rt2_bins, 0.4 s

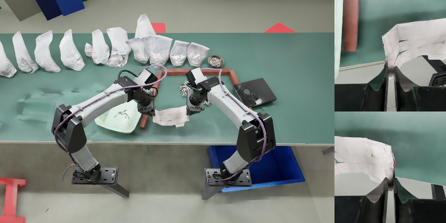R 269 -130 134, 25 23 -94, 2 -97 -23, 8. L 260 41 140, 24 -26 -93, 1 -96 27, 8. Camera -189 -48 943, 50 2 -87, 2 -100 -2

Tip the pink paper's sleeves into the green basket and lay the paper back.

0 120 96 110 117 127 133 255 117 95 108 139 129 134 255
